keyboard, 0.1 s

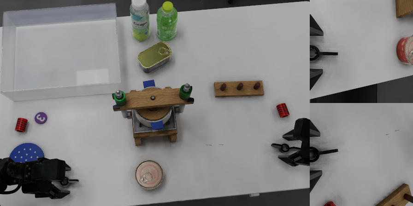R 368 1014 224, -49 85 16, 31 0 95, 55. L -245 1015 134, 51 86 2, 3 0 -100, 55. Camera 1034, 0 94 33, 100 0 0

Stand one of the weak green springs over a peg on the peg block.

R> d2 r9 L> a2 r7
